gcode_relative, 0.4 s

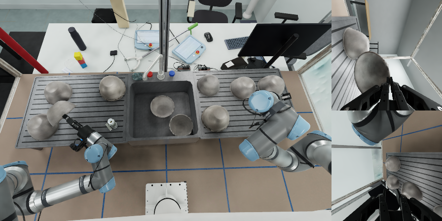R 490 -530 480, 31 -69 -66, 3 70 -72, 35. L 475 537 350, 60 78 18, -10 -14 98, 7. Camera 164 29 1186, 37 -3 -93, -3 -100 2

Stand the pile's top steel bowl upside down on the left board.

T1 G91 G1 X0.0 Y0.0 Z0.0 A0.0 B0.0 C0.0 S35.5
T2 G91 G1 X-2.4 Y-2.4 Z-17.7 A-1.2 B0.6 C0.0 S0.0
